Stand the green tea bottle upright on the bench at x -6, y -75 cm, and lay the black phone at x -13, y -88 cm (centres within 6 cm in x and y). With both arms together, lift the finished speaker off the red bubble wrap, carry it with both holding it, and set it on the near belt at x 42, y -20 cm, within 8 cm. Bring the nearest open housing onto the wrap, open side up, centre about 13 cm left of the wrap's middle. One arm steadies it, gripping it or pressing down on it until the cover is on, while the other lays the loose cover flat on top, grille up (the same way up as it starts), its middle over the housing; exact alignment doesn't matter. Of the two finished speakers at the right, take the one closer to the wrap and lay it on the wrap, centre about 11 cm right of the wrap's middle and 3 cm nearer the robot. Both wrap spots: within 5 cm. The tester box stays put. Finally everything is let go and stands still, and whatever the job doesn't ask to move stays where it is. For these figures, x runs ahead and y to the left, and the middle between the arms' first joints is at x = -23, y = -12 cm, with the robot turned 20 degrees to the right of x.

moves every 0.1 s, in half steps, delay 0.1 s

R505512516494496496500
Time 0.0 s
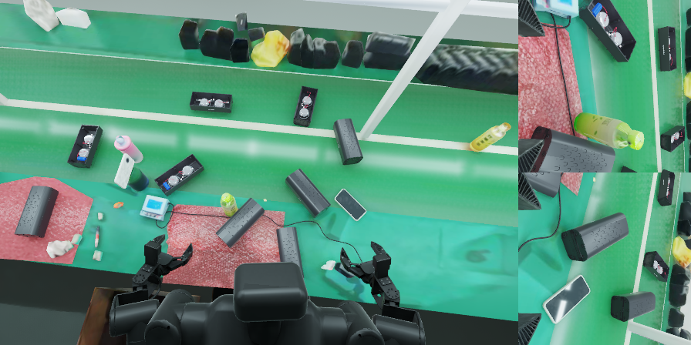C567 R590768294484558580598498520108e577724163 L424772299527561575595496469108e429730171

R510524531490492495500
R516528551487486493500e617524567
R518534557483484491500e627522585
R521536561481482487500
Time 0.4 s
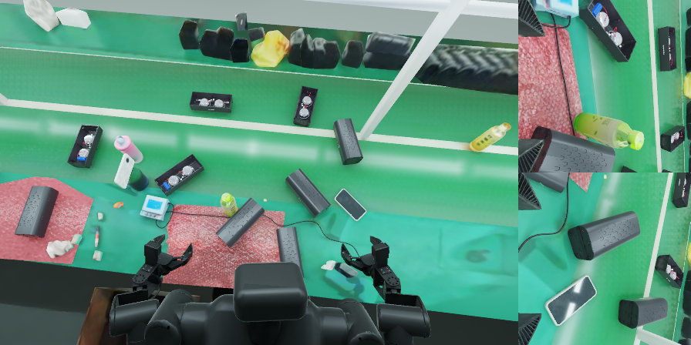C567 R592774300482566573596497526108e589727171 L424772299527561575595496469108e429730171

R519534563483484489500
R519534563483484491500
R519536561481484491500
R519536563481484489500
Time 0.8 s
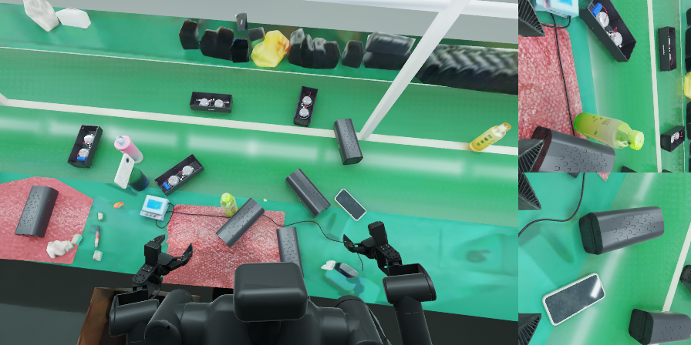C567 R597783312479578559592495539108e611729194 L424772299527561575595496469108e429730171

R519536563483484489500
R519536561483484491500
R518538557481484491500
R521538559481486489500
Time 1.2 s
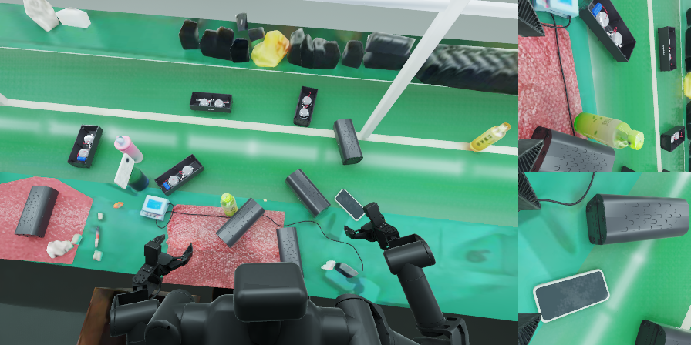C567 R600792323479586546587496549108e622725215 L424772299527561575595496469108e429730171

R521536561481486489500
R521534561481484489500
R523528560485486489500
R515516543491492493500
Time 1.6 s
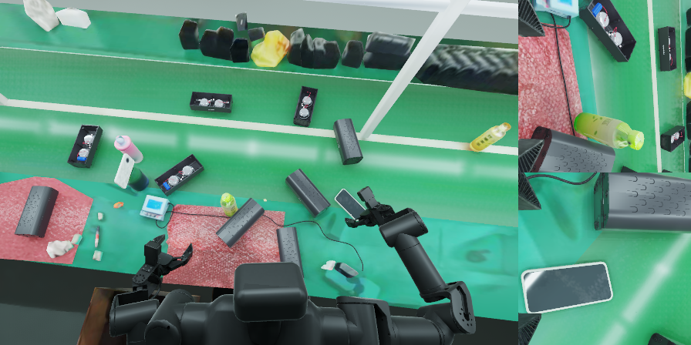C567 R605800333481593531581497558108e626720235 L424772299527561575595496469108e429730171

R507512536494492496500
R506516532492492497500
R506516532492494497500
R502512526494496496500
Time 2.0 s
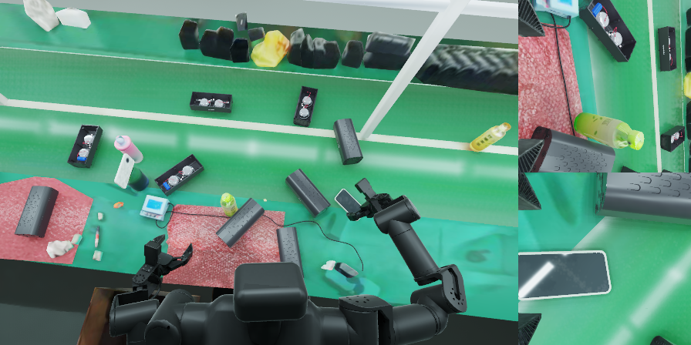C567 R607804339483595524578499562108e624720245 L424772299527561575595496469108e429730171

R502508520496496498500
R501506516496496498500
R503506514
R499506512498498500500
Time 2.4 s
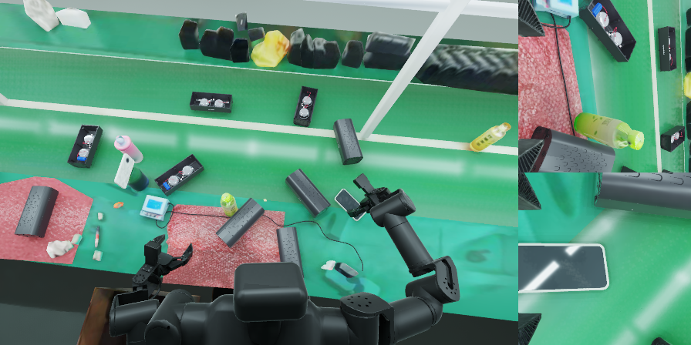C567 R608805342484596521577499564108e621721250 L424772299527561575595496469108e429730171

R501506512496496500500
R501506512
R501506512498498498500
R500504506
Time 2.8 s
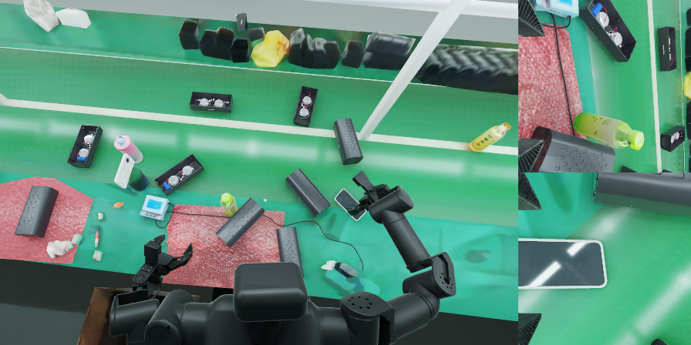C567 R608807344484597518576500565108e620721253 L424772299527561575595496469108e429730171

R496500504
hold
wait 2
R496520500
R494542498500502500500
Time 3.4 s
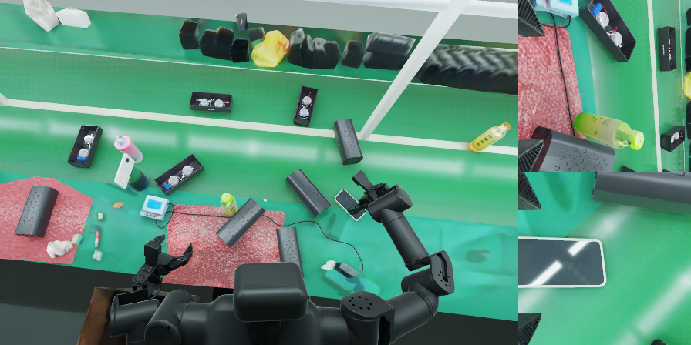C567 R608807345484597519575500566108e619723254 L424772299527561575595496469108e429730171

R492564497
R490570499
R494560498
R496548498
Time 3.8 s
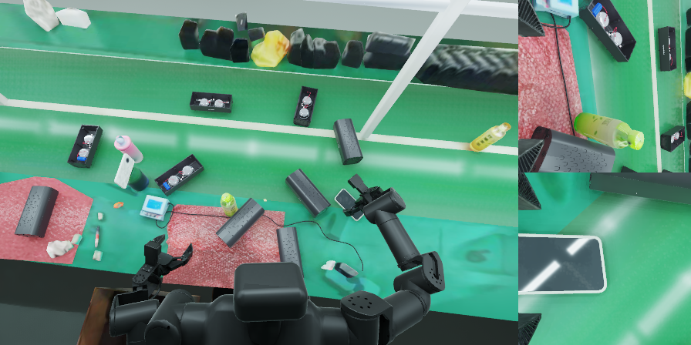C567 R607819345484597519576500565108e616727255 L424772299527561575595496469108e429730171

R500524500500502500460
R498510498500500500460
R498502498500500500460
R498500498500500500466
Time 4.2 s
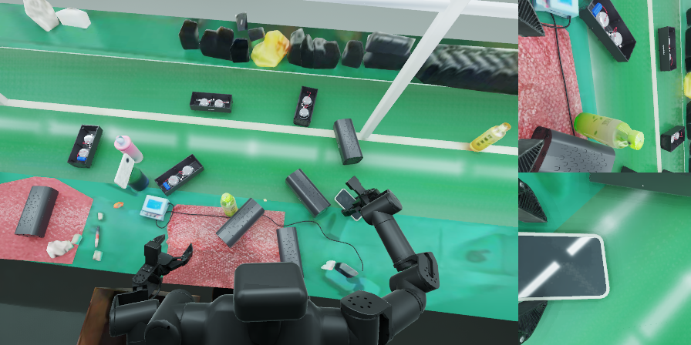C567 R606822345484597519576500565082e614729255 L424772299527561575595496469108e429730171

R500504496500500500478
R500504496500500500478
R500504496498500500478
R500504496
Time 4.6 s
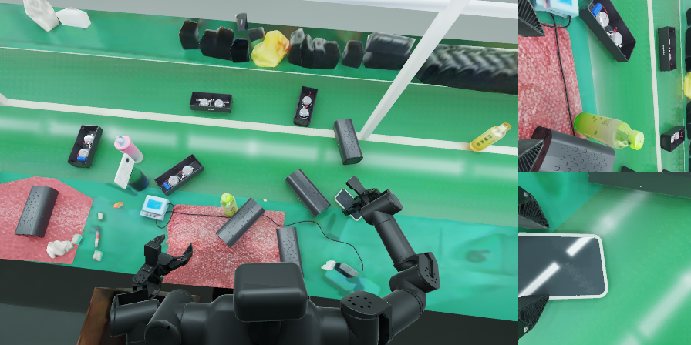C567 R606822345484597519576500565076e614729255 L424772299527561575595496469108e429730171

R500504496
R500490496
R500474496
R502452500
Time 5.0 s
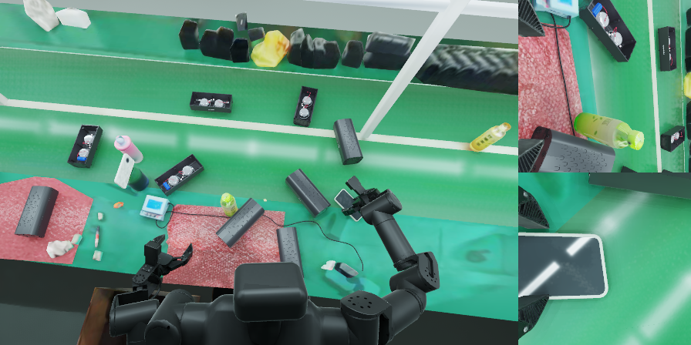C567 R606821343484597517576501565076e615728255 L424772299527561575595496469108e429730171

R505436510
R505440514
R503452512
R503470510
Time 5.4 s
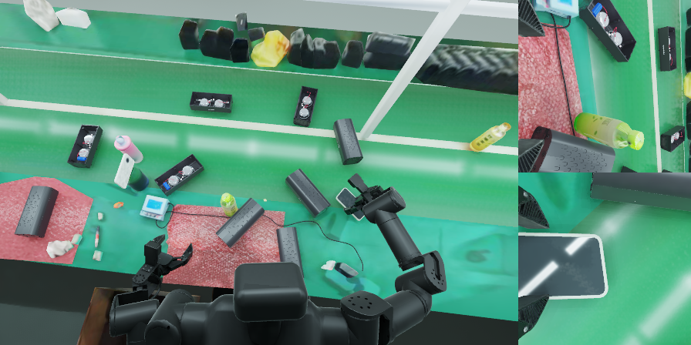C567 R606812343484597517576501565076e617725254 L424772299527561575595496469108e429730171

R503482510
R503488508
R503488508
R505490508
R505490508
R502492506
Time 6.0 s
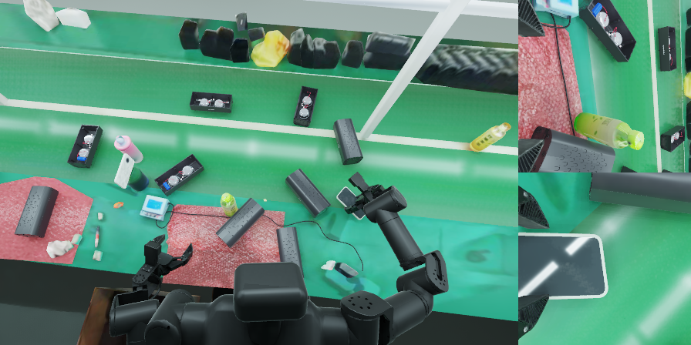C567 R606811344484597517576501565076e618724254 L424772299527561575595496469108e429730171

R502494504
R500496502
hold
hold
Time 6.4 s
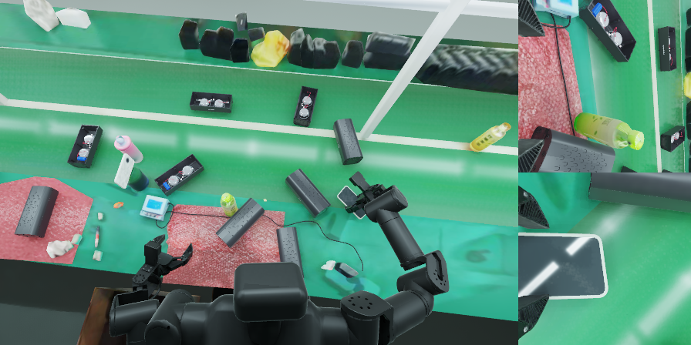C567 R606810344484597518576500565076e618724254 L424772299527561575595496469108e429730171

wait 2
R517500493500506500490
R535502483500512500490
R554504472500516498490
R560506465500518500490
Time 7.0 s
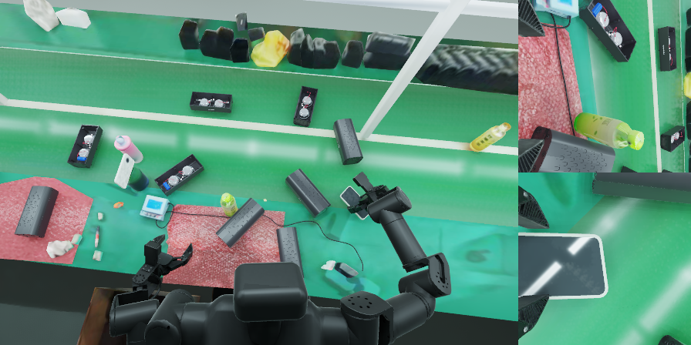C567 R612810342485597520580500559076e620723251 L424772299527561575595496469108e429730171

R563506463500520500490
R565508463498520498490
R563508463498520498490
R563506463498520500490
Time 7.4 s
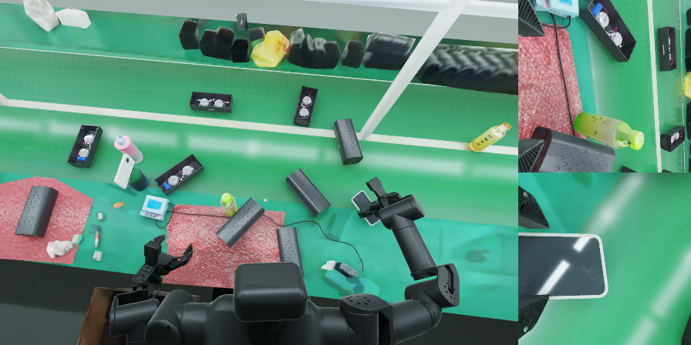C567 R624810336488597522588500548076e622722246 L424772299527561575595496469108e429730171

R565506463498520500490
R567506463500520498490
R565506463500520500490
R565508463498520500490
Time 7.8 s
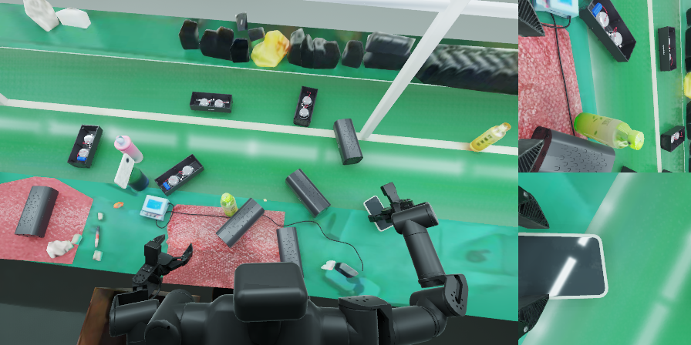C567 R635810331491597523593500537076e624721241 L424772299527561575595496469108e429730171

R567508463498520498490
R563506463500520500490
R565506463500520500490
R567506463498520498490
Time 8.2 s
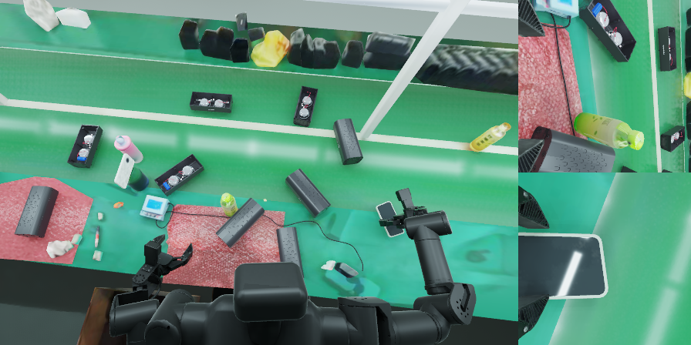C567 R649811323494597524597500523076e625720237 L424772299527561575595496469108e429730171

R565506463498520500490
R564504465498520500490
R565504463498520500490
R564504465500520500490
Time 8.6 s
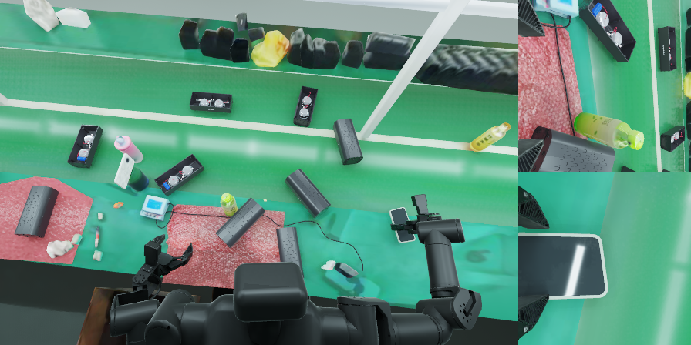C567 R661812317497597524600500509076e626719235 L424772299527561575595496469108e429730171

R562510465500520500490
R556514468500518498490
R536514477498512500490
R519522487498506500490
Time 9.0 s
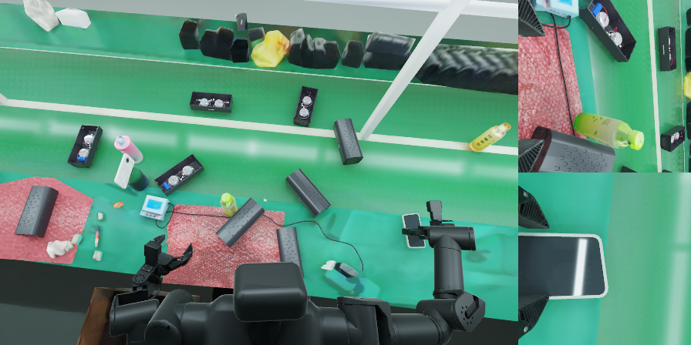C567 R672813312501597524600500498076e626719235 L424772299527561575595496469108e429730171

R511530491
R505532492500504500490
R505526492
R504520496
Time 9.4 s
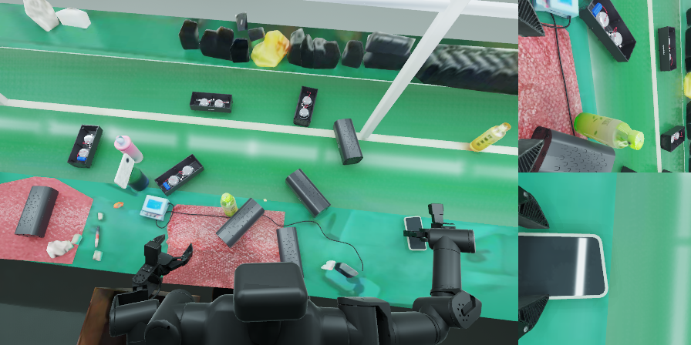C567 R674818311502597524600499496076e625721237 L424772299527561575595496469108e429730171

R502518496
R498518496
R498518496
R498518496
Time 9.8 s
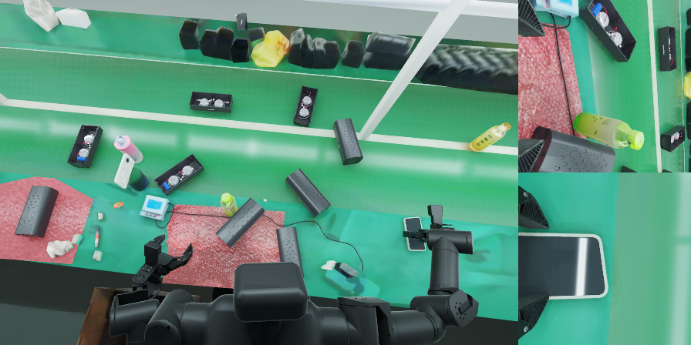C567 R675820310502597525600499496076e624722238 L424772299527561575595496469108e429730171

R498518498
R498512498
R498508498500502502532
R498506496500500502532
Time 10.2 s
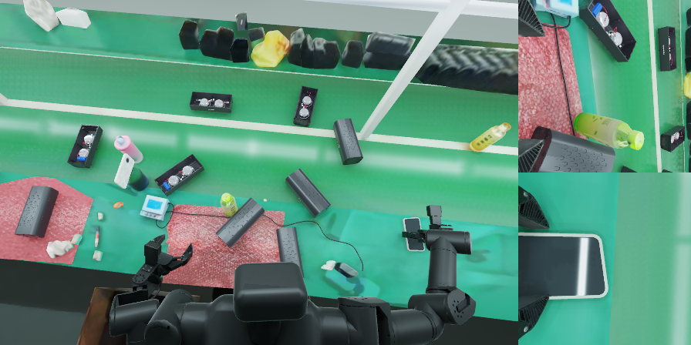C567 R675822310502597525600500495078e623723239 L424772299527561575595496469108e429730171

R498506496498500500528
R498506494498500500514
R498506496
R498506496
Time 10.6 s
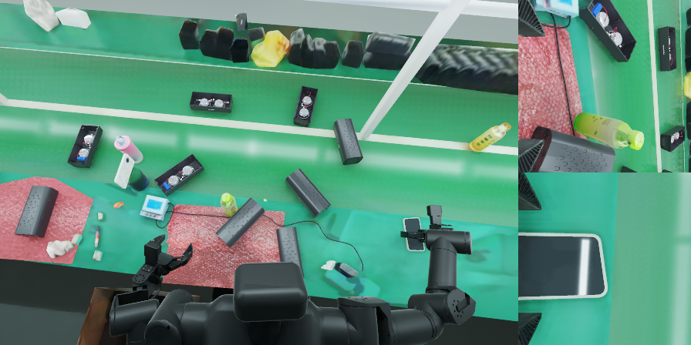C567 R675822310501597525600500495108e623723239 L424772299527561575595496469108e429730171

R498504496
hold
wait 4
R498480500
R496460498
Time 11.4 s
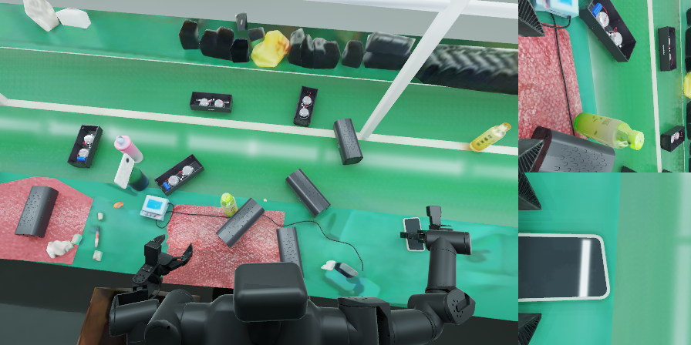C567 R673822310500597524600501495108e624723237 L424772299527561575595496469108e429730171

R488442499
R474440498502496500500
R454454502504492500500
R446470498504492500500
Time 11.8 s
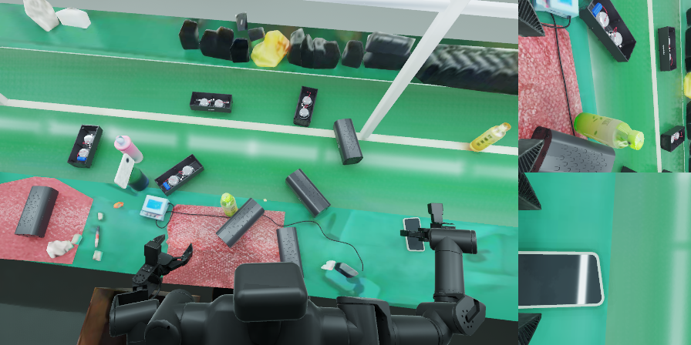C567 R669812311500597526600501497108e626720232 L424772299527561575595496469108e429730171

R432484499504492502500
R430490501504494502500
R428490504504492502500
R428488506504492502500
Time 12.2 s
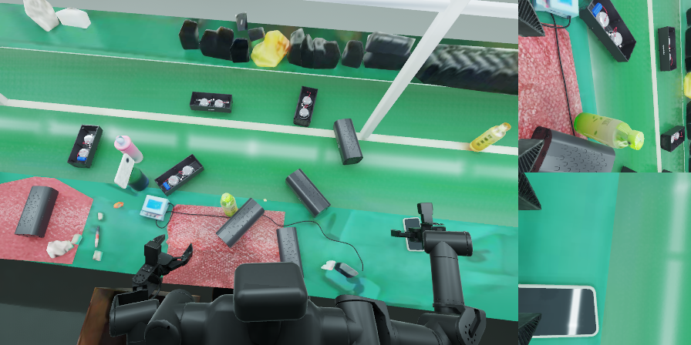C567 R656808311498596528600501502108e626721225 L424772299527561575595496469108e429730171

R428488506504492502500
R428490506504492502500
R428488506504492502500
R428488506504492502500
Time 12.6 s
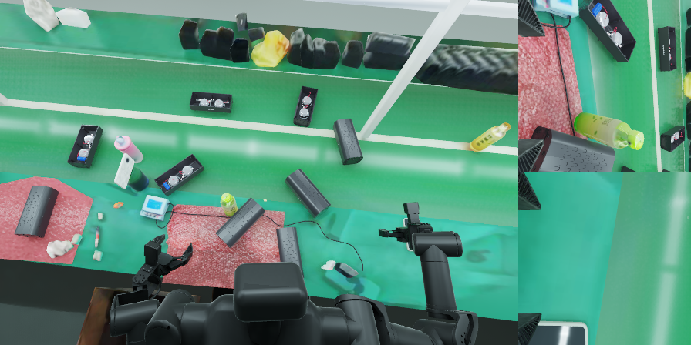C567 R640805312496595531600502508108e623725220 L424772299527561575595496469108e429730171

R428488506506492502500
R428488506506494504500e493510488
R428490506504494504500e495506492
R434488505504492500500
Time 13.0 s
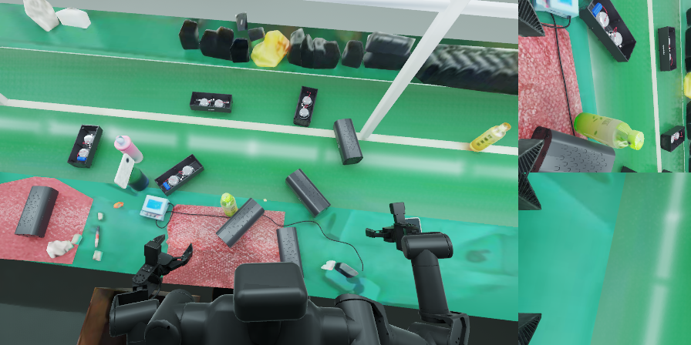C567 R626803313493594534599503513108e621729218 L424772299527561575595496469108e429730171

R430488507504492502500
R426488508504492504500
R427486510504492502500
R425486510506492502500e494510504
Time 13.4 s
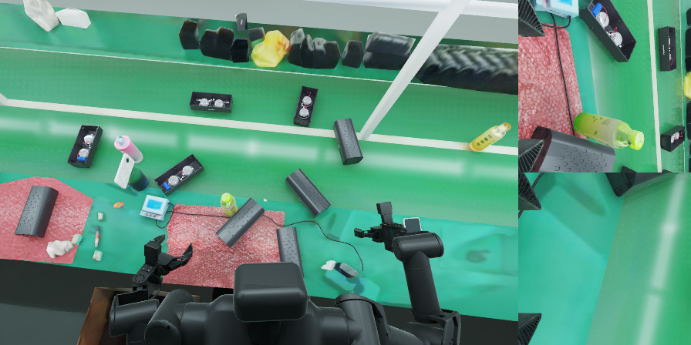C567 R614801314490593536598503517108e618732218 L424772299527561575595496469108e429730171

R425486510506492502500e496504504
R434488505504492500500
R428488508504492502500
R425486510506492504500
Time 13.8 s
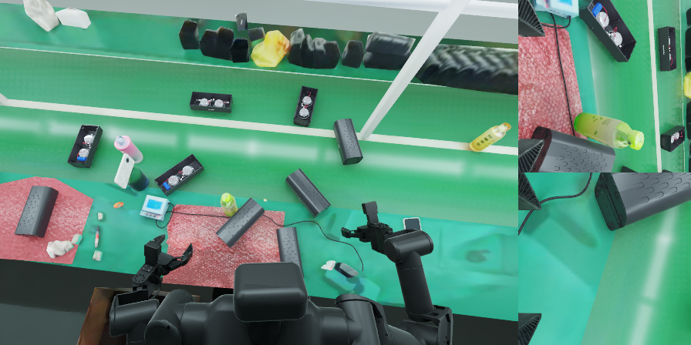C567 R598799315488592538597503523108e616736219 L424772299527561575595496469108e429730171

R425486510506492504500e489514515
R427486510504492502500e493510517
R432488507504492500500
R429486510506490502500
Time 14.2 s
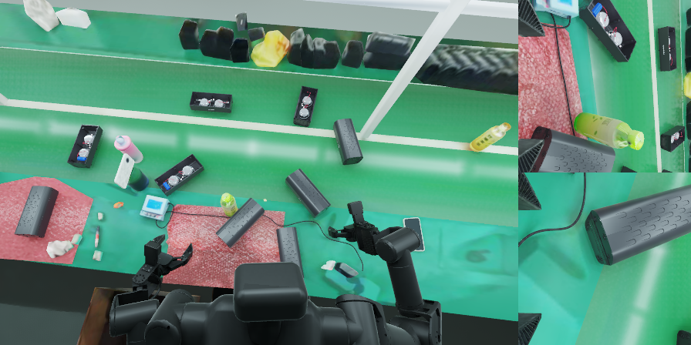C567 R583796317485590541596503528108e612740223 L424772299527561575595496469108e429730171

R424486508504490504500e488512521
R426486508504492504500e492508525
R431488509504492502500
R428488508504492502500
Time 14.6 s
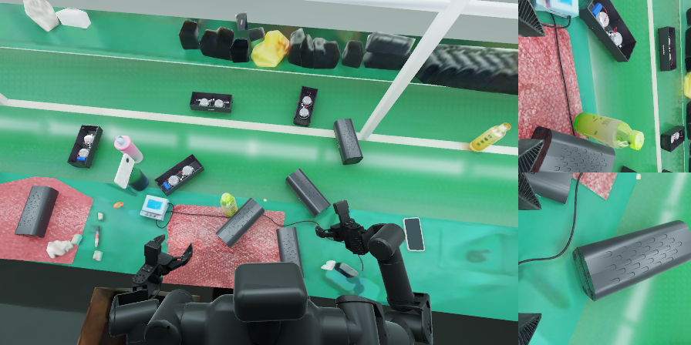C567 R569794318481589542594504534108e609743227 L424772299527561575595496469108e429730171

R425486510506492504500e498502526
R425488510506492504500e510490525
R432490503504490500500
R428490504504490500500
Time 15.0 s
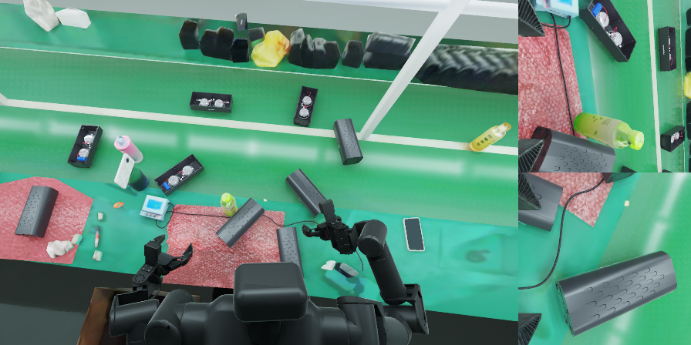C567 R555792319478587544592504539108e608744232 L424772299527561575595496469108e429730171

R426486508504492502500e499496538
R422486508504492504500e505488542
R432488507504490500500
R428488504504490500500
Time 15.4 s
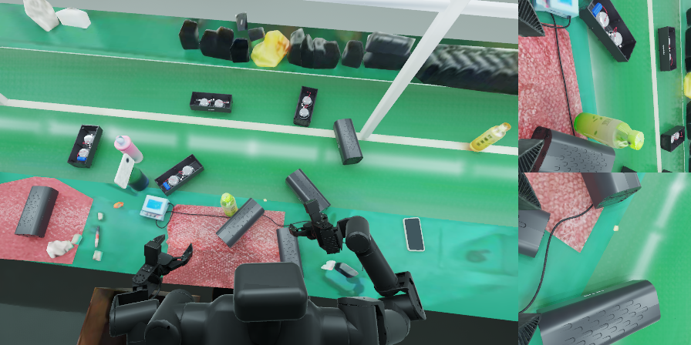C567 R540789321474585546590504544108e606745239 L424772299527561575595496469108e429730171

R426488506504492502500e485500543
R424488506504492504500e487496543
R432488507506492500500
R428488508504492502500
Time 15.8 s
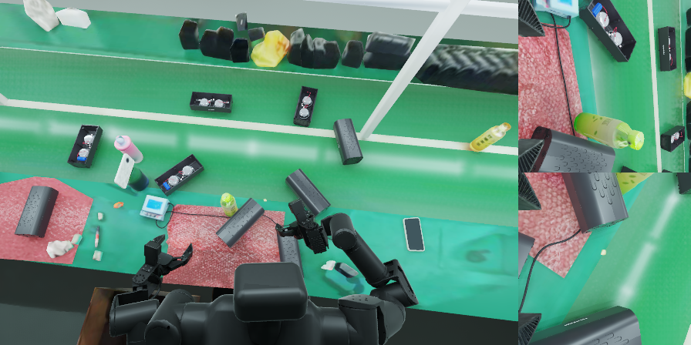C567 R528787322472584547588503548108e603745246 L424772299527561575595496469108e429730171

R424488506504490502500
R426488508504492502500e467504543
R426488506504492502500e469500542
R428488508504492502500
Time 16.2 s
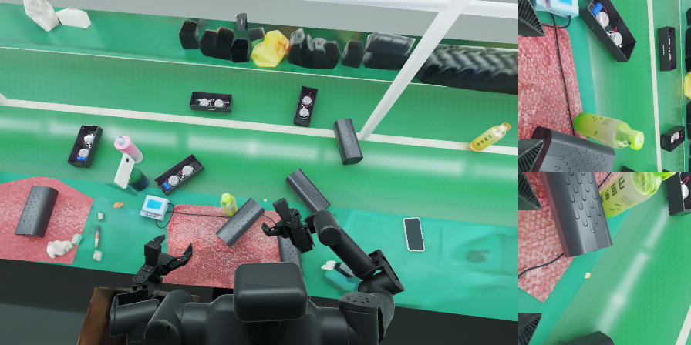C567 R512784323468582548585503553108e594748254 L424772299527561575595496469108e429730171

R426486506506492502500
R428486508506492502500
R426488506504492502500e459500539
R428488508504492500500e459494541
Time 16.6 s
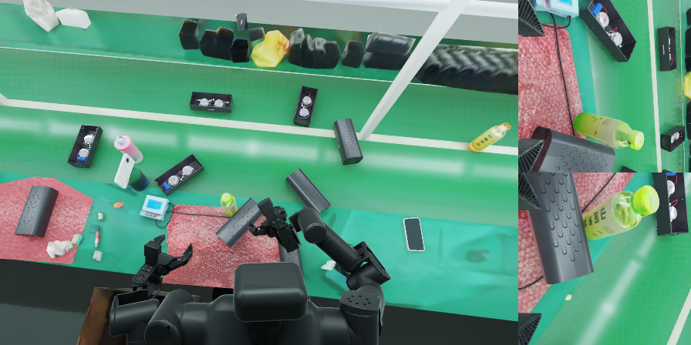C567 R497782324464580548582502557108e585749261 L424772299527561575595496469108e429730171

R428488508506492500500
R434488507504492502500
R456492503
R466494505502496500500
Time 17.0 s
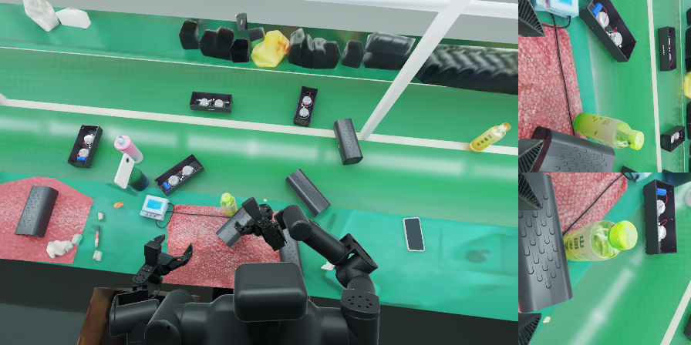C567 R485780325461578549579502561108e578749267 L424772299527561575595496469108e429730171

R468496504e488488523
R466494503504496500500e492486525
R474494504
R480498504
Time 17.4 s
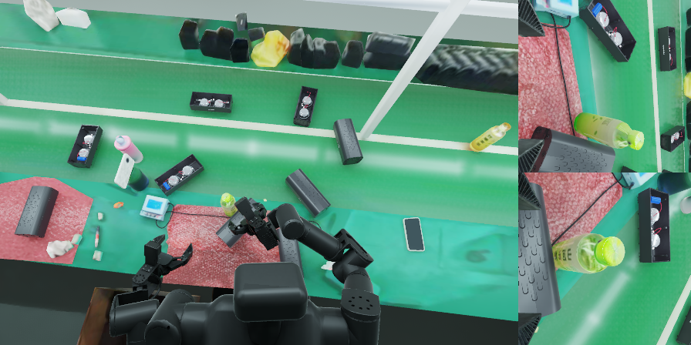C567 R479779325460577549578500563108e575747270 L424772299527561575595496469108e429730171

R484498503500498500500
R488498503e503488514
R488498503e505486516
R492500505502498500500
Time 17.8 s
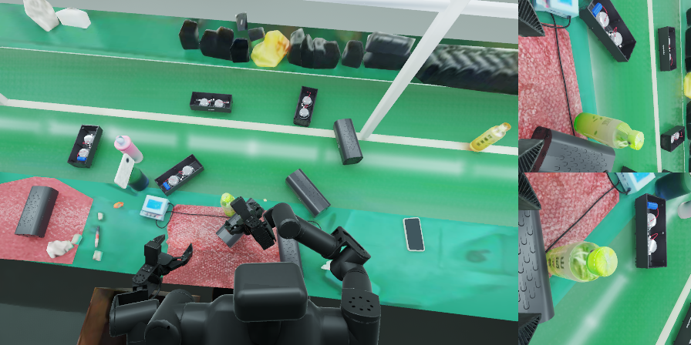C567 R476778325459577549577501563108e573746272 L424772299527561575595496469108e429730171

R492500503
R492500503
R494500502
Re505492508
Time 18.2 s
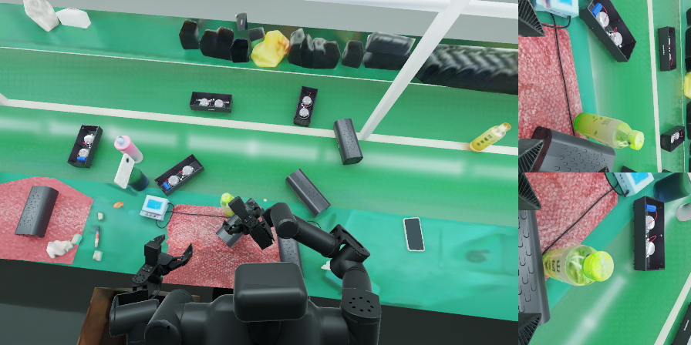C567 R474778326458577549577501564108e573745273 L424772299527561575595496469108e429730171

Re507492508
R504502502
R504502502
hold
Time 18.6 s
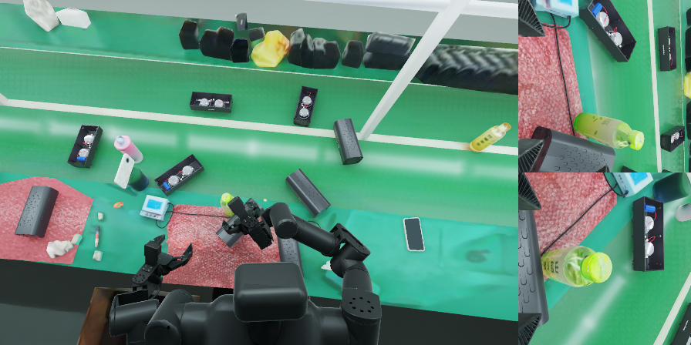C567 R474778326459577549577500564108e573745274 L424772299527561575595496469108e429730171

hold
hold
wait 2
R493512509
R485524517
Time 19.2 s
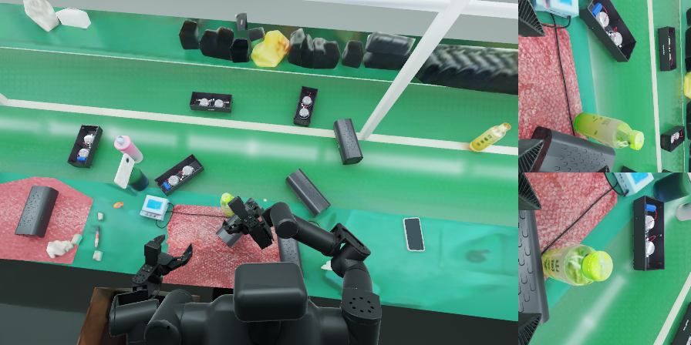C567 R474779327459577549577500564108e573745274 L424772299527561575595496469108e429730171

R480534524
R474538526
R472542530
R472542530e481488517
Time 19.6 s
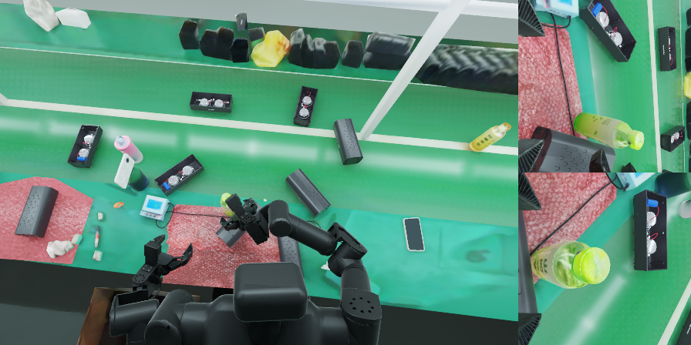C567 R470787332459577549577500564108e570744276 L424772299527561575595496469108e429730171

R474540528e483486519
R476536530
R478528522
R483522517
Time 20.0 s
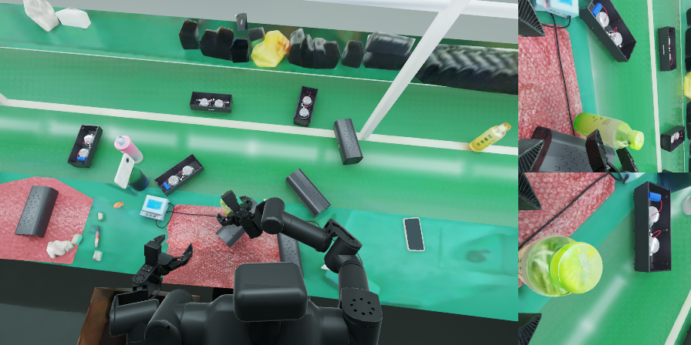C567 R465794338459577549577500564108e567743278 L424772299527561575595496469108e429730171

R489510509502500500460
R494502502502500500460
R496498498500500500460
R496498498500500500460
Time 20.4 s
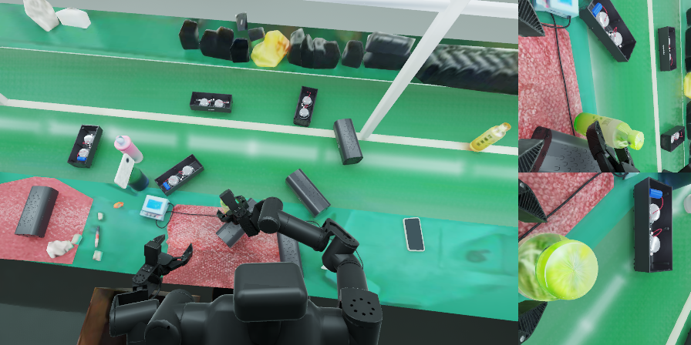C567 R464796339459577549577500564072e565742279 L424772299527561575595496469108e429730171

R496498498500498500465
R498498500500500500474
R498498500500500500474
R498498500500500500474
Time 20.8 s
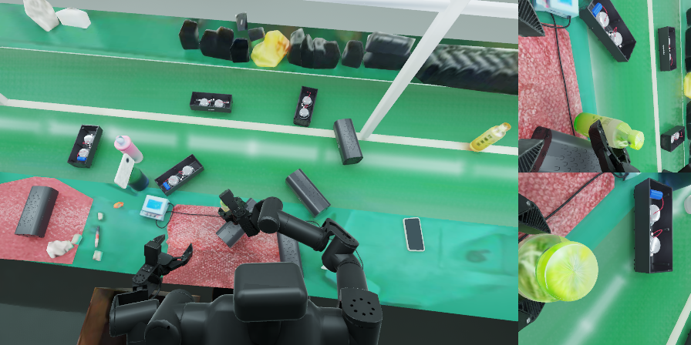C567 R464796339459577549577500564064e565742279 L424772299527561575595496469108e429730171

hold
hold
R498486500
R498472500
R498452502e505480518
